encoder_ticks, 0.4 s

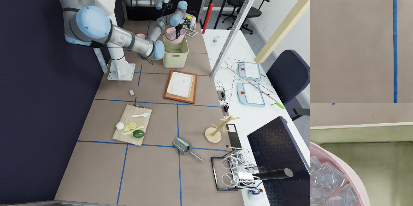R joints 40 -6 53 -87 122 63, 570 202 304, -1 22 -98, 5 -97 -22, 7. L joints -91 -87 -92 -73 -134 17, 404 868 208, -22 1 -98, -7 -100 1, 87. Camera 425 -1094 1037, -3 56 -83, 100 6 0
2498,1984,2650,1062,3431,2765,7,1014,1060,1000,1213,520,2244,87

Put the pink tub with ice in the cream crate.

2486,1973,2615,1109,3421,2774,0,1014,1060,1000,1213,520,2244,87
